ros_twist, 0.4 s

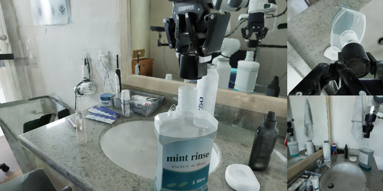R 383 -174 299, 13 -4 -99, 31 95 0, 42. Camera 85 -356 363, 65 68 -33, 72 -69 0

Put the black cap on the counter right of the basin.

twist: {linear: {x: 0.105, y: 0.004, z: -0.007}, angular: {x: 0.00, y: 0.00, z: 0.07}}
gripper: {position: 0.002}
